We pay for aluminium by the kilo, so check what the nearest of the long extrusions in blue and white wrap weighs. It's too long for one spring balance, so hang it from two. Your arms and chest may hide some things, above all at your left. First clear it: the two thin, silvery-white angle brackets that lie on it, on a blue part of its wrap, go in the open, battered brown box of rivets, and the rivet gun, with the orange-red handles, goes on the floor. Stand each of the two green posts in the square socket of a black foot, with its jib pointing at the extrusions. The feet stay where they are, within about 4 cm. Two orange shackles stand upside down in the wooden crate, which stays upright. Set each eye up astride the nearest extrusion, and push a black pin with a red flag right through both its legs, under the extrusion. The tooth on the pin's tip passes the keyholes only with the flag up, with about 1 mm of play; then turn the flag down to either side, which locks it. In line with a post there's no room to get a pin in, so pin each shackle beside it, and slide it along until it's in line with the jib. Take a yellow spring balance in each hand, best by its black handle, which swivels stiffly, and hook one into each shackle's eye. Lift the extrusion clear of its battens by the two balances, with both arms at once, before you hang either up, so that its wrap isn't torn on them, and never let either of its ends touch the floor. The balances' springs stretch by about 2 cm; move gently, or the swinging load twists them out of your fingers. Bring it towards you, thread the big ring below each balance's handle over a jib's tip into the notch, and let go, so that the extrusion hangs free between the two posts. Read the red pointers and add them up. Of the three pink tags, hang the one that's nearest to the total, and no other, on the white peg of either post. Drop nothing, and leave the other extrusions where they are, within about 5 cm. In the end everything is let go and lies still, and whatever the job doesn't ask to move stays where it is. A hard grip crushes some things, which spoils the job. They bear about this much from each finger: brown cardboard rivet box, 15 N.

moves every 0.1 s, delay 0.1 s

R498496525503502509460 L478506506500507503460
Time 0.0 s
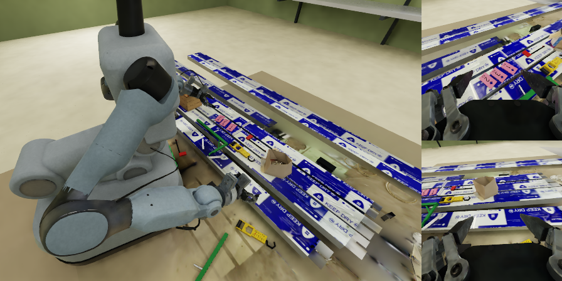C545 R545677364564558551562500421102e427590291 L510677524583555509511500401102e368620478

R496493550506503517460 L455511511501514505460
R495485568508501517460 L441517521503516508460
R493486567507501517460 L441518518503516509470
R488489565506499517460 L442517519505517509482
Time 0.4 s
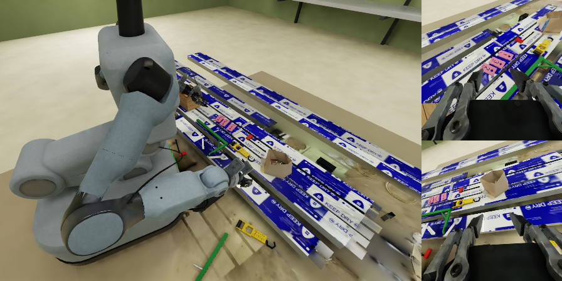C545 R543676382551568552556520419054e433598293 L493681527579561493490502401055e361609487

R486490565505497515469e537532512 L441518517506518510491
R482494562502495513484e559516496 L440519517508518512500
R476498560500493512494 L441518516509519512500
R471502557498490510500 L442517515511519513500
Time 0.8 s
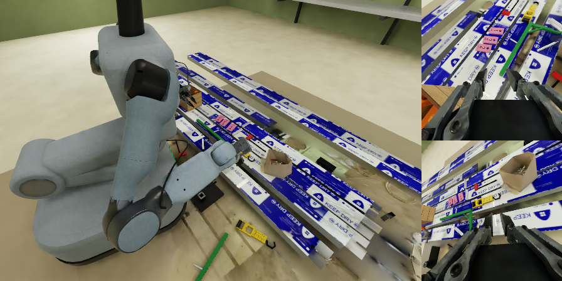C545 R536674407532575557551537423018e450610297 L470687533566572479462508408042e356595499

R469504556497487509500e579506508 L442517516512518515500
R467508552495485507500e581504516 L443516513513516517500
R468510549494484504500 L444516515514514519500
R463513548493481502500 L447515513512512520500
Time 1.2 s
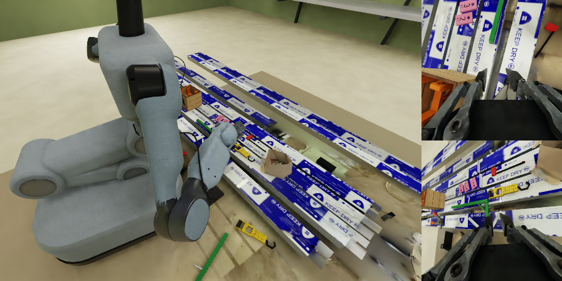C545 R523676430512581557559541430017e481612302 L446694540542589481438513423042e354583506

R462515547492479501500e576500545 L449515514512510521500
R461519542491477497500e574494552 L448515515512507522500
R462522539491475492500 L448516514511505523500
R460526532493473489500 L470510506505503514500
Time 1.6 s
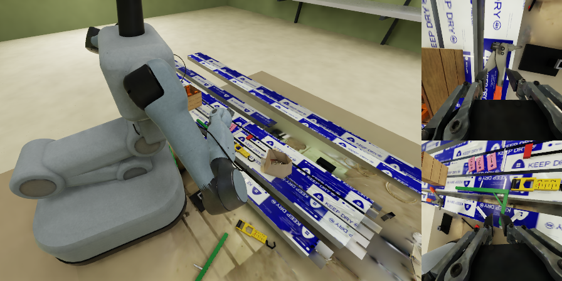C545 R507682449497587549579533447017e509613320 L424701548510599496426504432042e355574512

R464528526494472486500e546487561 L493503498500501504500
R470531514497474483500e532488548
R475529509501475481500
R476531500503476481500
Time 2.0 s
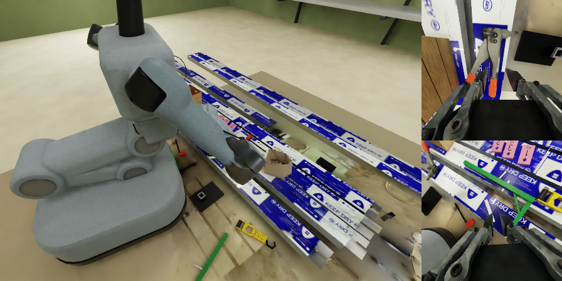C545 R493693460499590544598510481017e525610342 L420702549502600498425500434042e356572515

R477530499505476481500e513492527
R486520496502486489500e512491519
R496508496499496497500
R502501500
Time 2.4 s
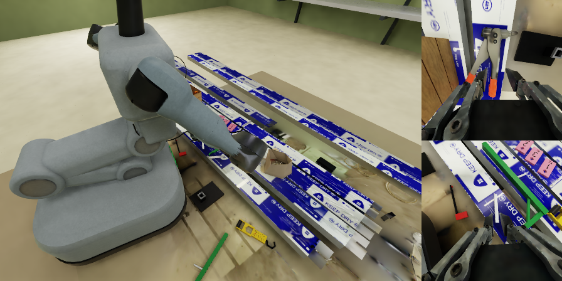C545 R485702460505587549599491506017e528608350 L420702549502600498425500434042e357572515

hold
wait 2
R500511507 L497513505500504500500
R498521514 L495525511500508500500
R499523514e501501525 L493527509501505501500
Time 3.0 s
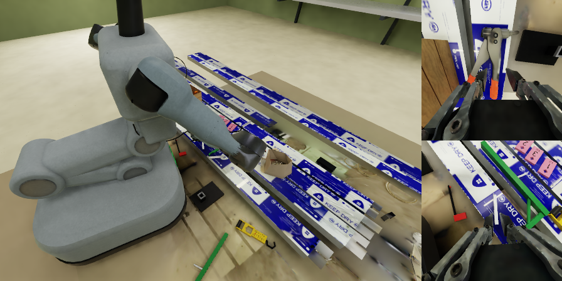C545 R485704463506587549599490505017e528609352 L420706550502600498422500437042e358573516

R501522509e505497524 L495523504
R505516506 L498516500
R504512504 L499512501
R501507503 L500508501
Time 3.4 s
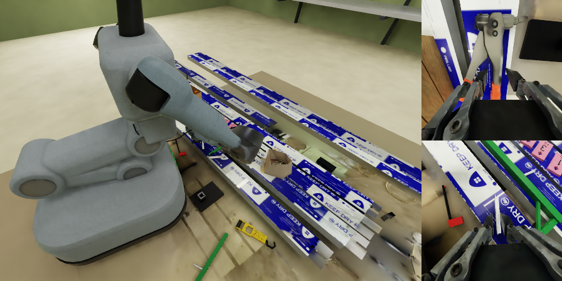C545 R485711467506587548599490505017e528610360 L418714551501600498421500439042e361576518

R500505502e505494512 L500506500
R499503500500500501483e506493510 L500503500500500500460
R502501501500500499483 L499501500500500500460
R501501500500500500491 L499500500500500500470
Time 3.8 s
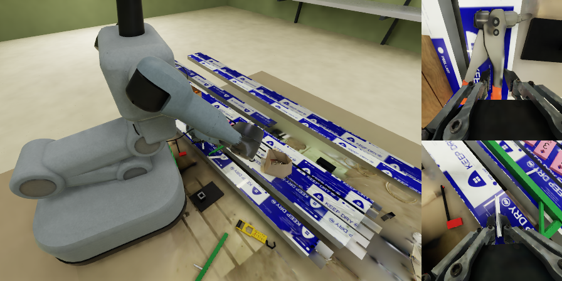C545 R485713467506587549599491505005e529608363 L418715552501600498421500439027e362578518

R499500499 L500500500500500499476
L500500500500500499476
L500500500500500500476
R500494499
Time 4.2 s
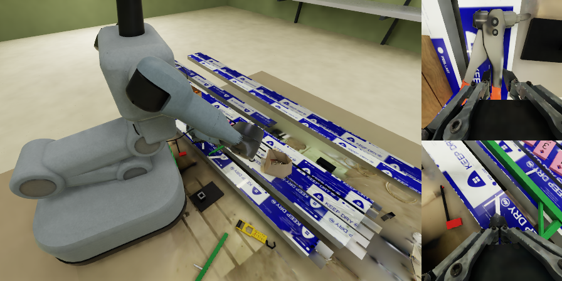C545 R485713468506587549599491505000e529608363 L418716551502600498421500439025e362578518

R500487499
R500472501
R500462503e514481502
R500473504e511485504
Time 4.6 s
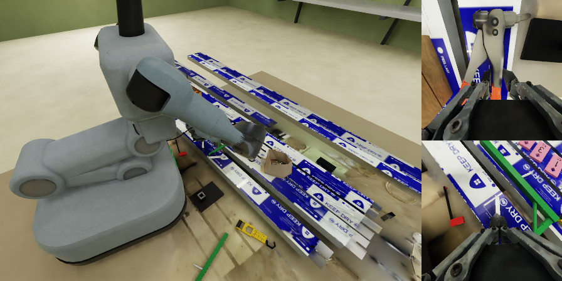C545 R486706466506588547599491505000e531606362 L418716551502600498421500439025e362578518

R499489503
R498499500
hold
hold
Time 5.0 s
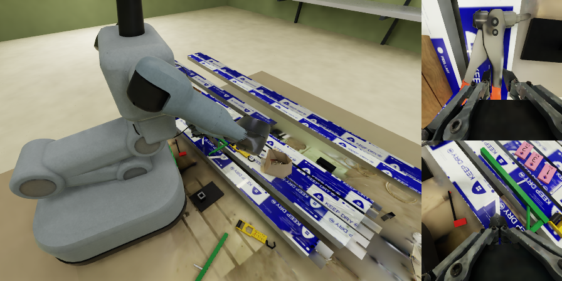C545 R486702467505587548599491505000e534602362 L418716551502600498421500439025e362577518

R523495489501497499500 L500480500
R547491478502494499500 L499460500
R565489473502494499500 L486461495499501497490
R561487475501493499500 L470472488497501495490
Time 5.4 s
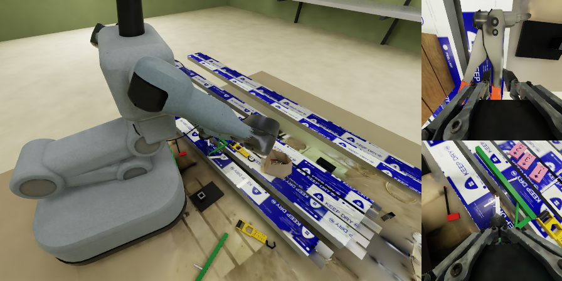C545 R497700461502586550599491511000e539593355 L416706551502600498421500439025e358571516

R561486475500492499500 L447489480495499496490
R562486476500492500500 L445498481496499495490
R566486476499493500500 L444503481498498495490
R566485476497492500500 L441505480499498497490
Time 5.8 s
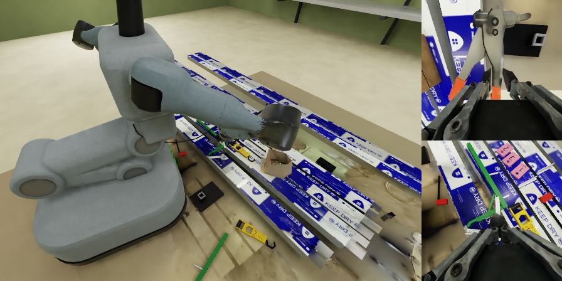C545 R519694451495586551597492523000e544575343 L398703543509599492420503440025e346565502

R567485478497492499500 L443508479
R569485478497492499500e500479488 L445510479500498498490
R568487475497493499500e499486490 L445514477501498499490
R569487477498494499500 L442517475502498502490
